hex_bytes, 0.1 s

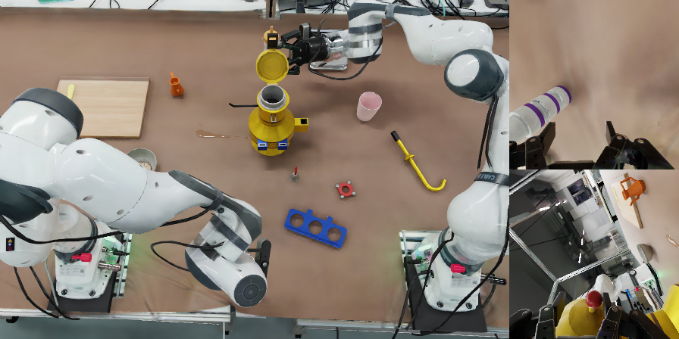R 49 920 833, -93 -14 -33, 3 89 -46, 51. L -102 1077 286, -24 84 49, -15 46 -87, 67. Camera 1158, -1 90 44, 100 1 0

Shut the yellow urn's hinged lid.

7FD8067FD800800800635800800800800800800346
